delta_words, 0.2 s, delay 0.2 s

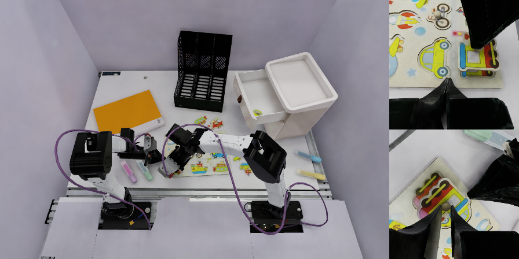R -105 898 355, -54 81 -23, -74 -33 59, 12. L -154 933 394, 96 29 6, 9 -10 -99, 0. Camera 957, -2 86 51, 100 2 0

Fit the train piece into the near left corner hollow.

R left 2 down 14 near 5 tipnear 2 tipright 1 close 12 L left 4 down 10 near 5 tipnear 2 tipleft 3
